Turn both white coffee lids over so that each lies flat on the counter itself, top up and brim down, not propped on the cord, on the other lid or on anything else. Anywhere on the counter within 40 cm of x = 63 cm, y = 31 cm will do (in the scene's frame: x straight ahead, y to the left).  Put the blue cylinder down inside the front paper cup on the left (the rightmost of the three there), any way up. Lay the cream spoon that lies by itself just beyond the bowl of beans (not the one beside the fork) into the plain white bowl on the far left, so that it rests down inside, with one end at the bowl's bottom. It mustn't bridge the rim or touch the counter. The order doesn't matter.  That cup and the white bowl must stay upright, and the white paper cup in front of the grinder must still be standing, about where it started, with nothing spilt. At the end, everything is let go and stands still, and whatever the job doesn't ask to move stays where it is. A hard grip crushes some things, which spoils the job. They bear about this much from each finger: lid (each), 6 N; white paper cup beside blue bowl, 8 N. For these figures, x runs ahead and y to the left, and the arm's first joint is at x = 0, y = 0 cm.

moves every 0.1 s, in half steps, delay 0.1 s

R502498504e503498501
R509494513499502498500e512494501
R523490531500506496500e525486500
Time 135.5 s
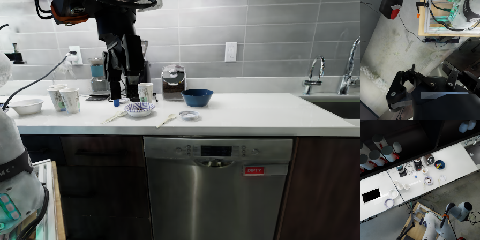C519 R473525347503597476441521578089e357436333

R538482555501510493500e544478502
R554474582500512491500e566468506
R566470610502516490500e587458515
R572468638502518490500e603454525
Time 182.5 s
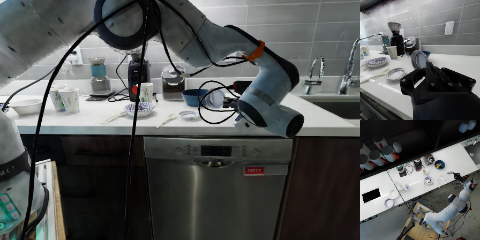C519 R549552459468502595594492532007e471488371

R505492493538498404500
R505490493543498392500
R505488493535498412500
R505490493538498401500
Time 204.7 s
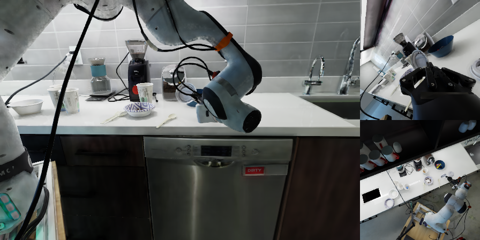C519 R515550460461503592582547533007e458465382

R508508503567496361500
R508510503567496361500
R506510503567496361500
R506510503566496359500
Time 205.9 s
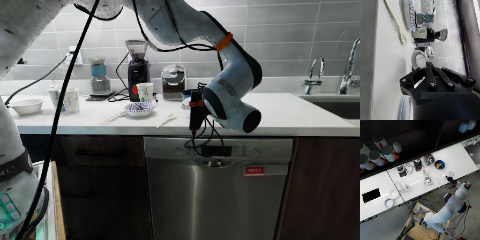C519 R515550460461503592503400504007e458465382

R509510504511498494500
R509510504508498498500
R508508503506498499500
R507508501
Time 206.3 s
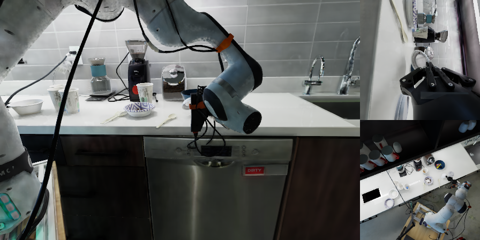C519 R515551461461501592500400501007e459466381

R504504500
hold
hold
R498496501
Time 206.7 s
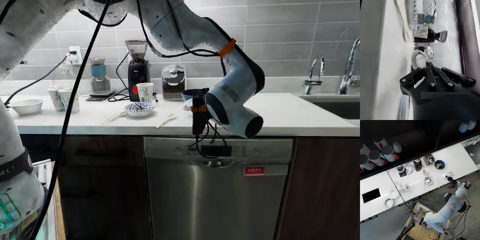C519 R516552461460500592500400500007e460468381

R498496501
hold
hold
hold
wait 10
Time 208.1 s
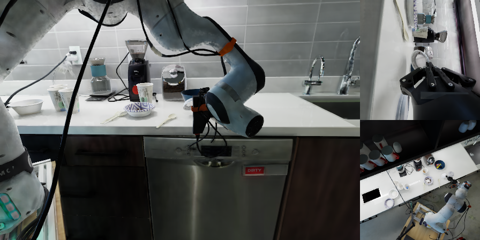C519 R516551461460500592500400500007e460468381

hold
hold
hold
hold
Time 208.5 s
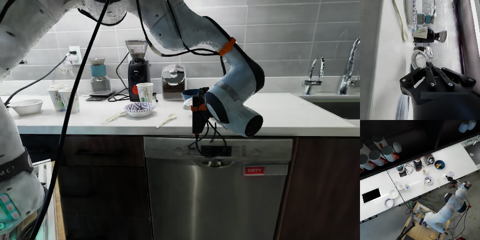C519 R516551461460500592501400500007e460468381

hold
hold
R503502496493500495533
R504502491485500492533
R506516486470500486530
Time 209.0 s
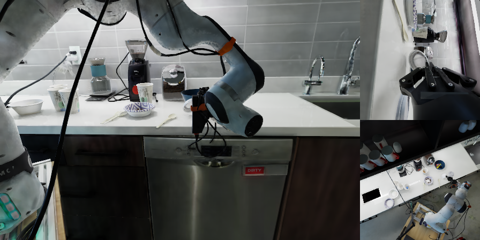C519 R516551461461502592500400502019e459466382

R504526482459500483521
R503536480453498479512
R501542481450498479500
R500548482448498478500
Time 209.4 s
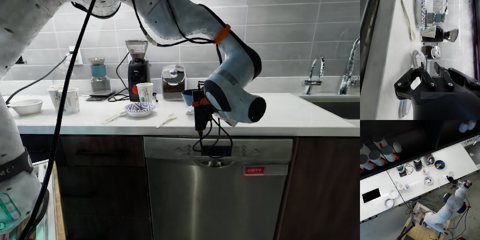C519 R518555459462521590492402519041e455462383

R499552485448498478500
R497554486448498478500
R496554488449498480500
R501534477463498485500
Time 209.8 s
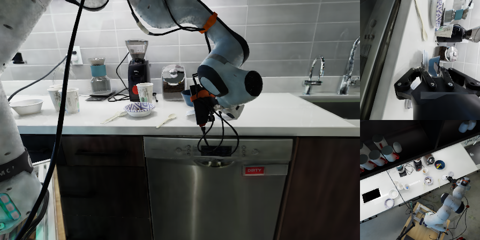C519 R518562457465547581482412543041e449457387

R507514467477498491500
R509504466489500497500
R516484453
R520468449
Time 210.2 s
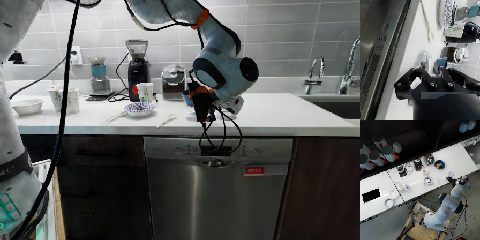C519 R519564453468558575478419554041e445454388

R514468461
R505474475
R495484487
R490494494501494502500
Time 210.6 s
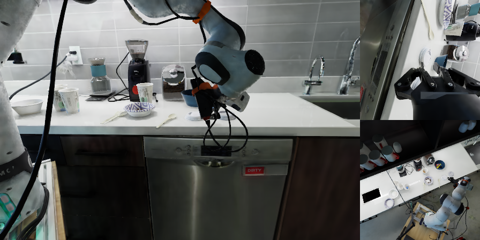C519 R522561449471559575478420555041e445452386

R489498497501494502500
R491500496501494502500
R492498497501494502500
R496498497
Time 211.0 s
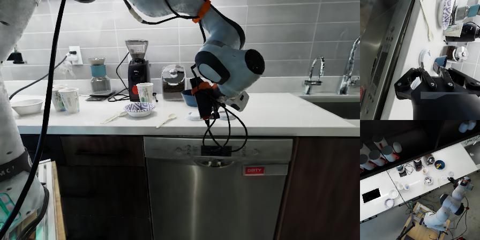C519 R521561449469559574477419555041e445452386

hold
R504498500
R505498502
R506498503
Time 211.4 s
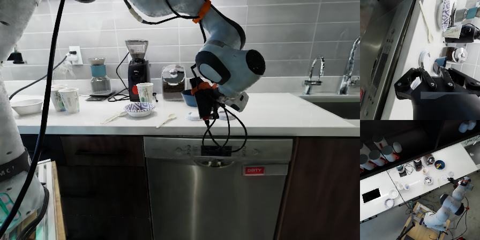C519 R520561448468559574478419554041e445452385

R505500504
R504500503
R502502504
R501504502
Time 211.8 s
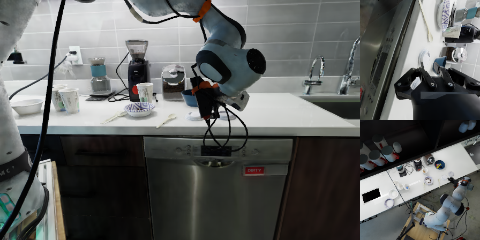C519 R521560448468559574477419554041e445452385

R501504502
R500504500
R502504499
R502504499
R502504499
R502504499
R501504502
R501504502
R501504502
hold
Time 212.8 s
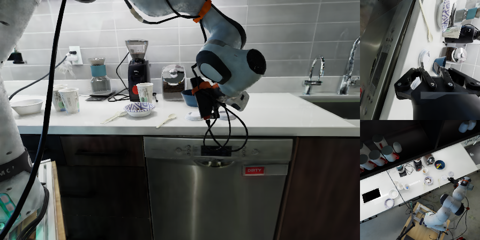C519 R521560448468559574477419554041e445452385

hold
hold
hold
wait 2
R489490488486500494484
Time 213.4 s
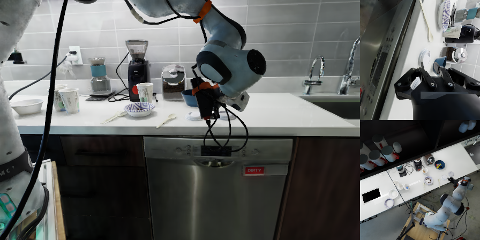C519 R521561449468559574477419554041e445452386

R477480478471500488484
R478478480457532522487
R478474489454566554500
R480478492464564553500
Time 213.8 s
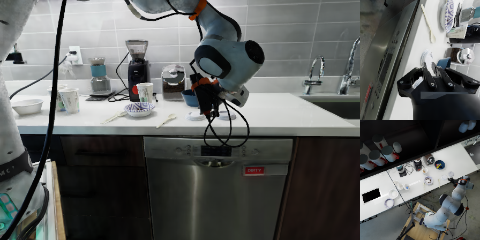C519 R521560447468567568481426564024e443451386

R484490486463578567500
R486496482459588578500
R487496484466574565500
R488494490464582573500
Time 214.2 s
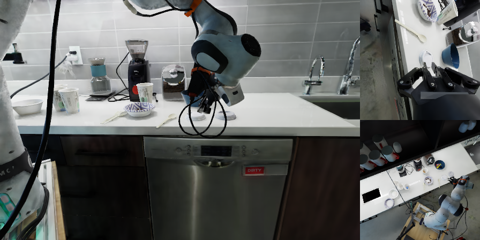C519 R520559447470569566536444575024e440449386

R487494493461590581500
R486494494467574567500
R487494496465582575500
R487494496463590580500
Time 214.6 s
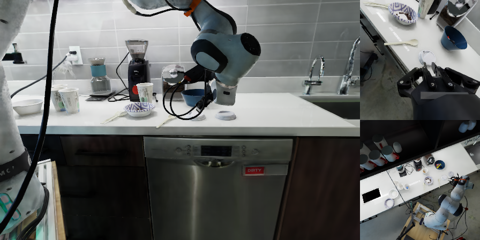C519 R520559446470569566572471563024e440449387

R487494496470576568500
R487494496467584576500
R487494498464590582500
R487492498470576568500
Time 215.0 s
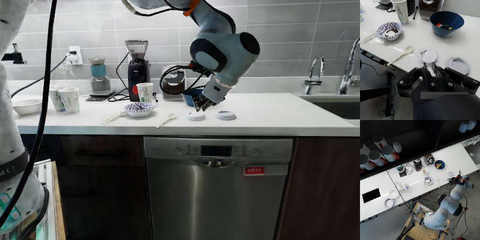C519 R520559446470570565595516526024e438448388

R468486499471558540500
R447480498468540517500
R428472497461532503500
R413462498457530495500
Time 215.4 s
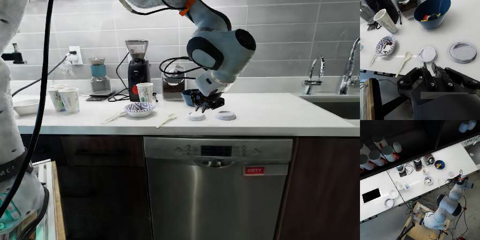C519 R518559446473575560595532503024e435446388

R405458496460528492500
R402460490461528491500
R400472482462528493500
R401480480462528493500
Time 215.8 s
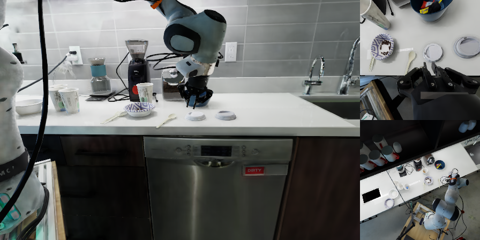C519 R508555447485590540596523485024e421437385

R404492480464528492500
R405500482464528492500
R408506485469526492500
R418510486474524493500
